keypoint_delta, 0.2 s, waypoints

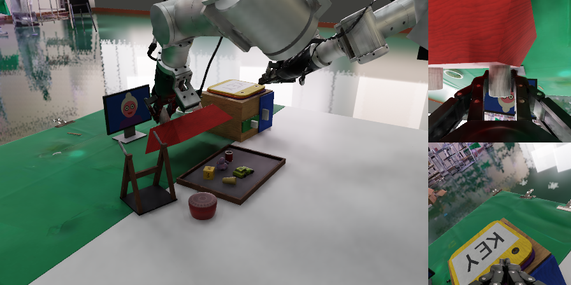R 153 320 1207, -56 49 67, 82 47 33, 0. L -143 361 1004, -22 76 61, -84 18 -52, 31. Camera 501, 0 40 91, 100 0 0

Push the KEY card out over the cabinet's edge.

R477496503513492518511498510 L510533491501467536451481503
